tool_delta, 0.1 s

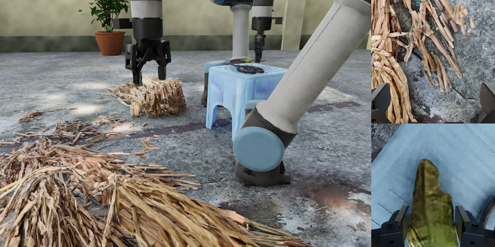R 296 153 1175, 0 100 1, -33 1 -94, 43. L -93 156 745, 1 100 0, 59 -1 81, 85. Camera 455, 0 35 94, 100 0 0

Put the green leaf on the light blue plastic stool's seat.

R500501506500500500486
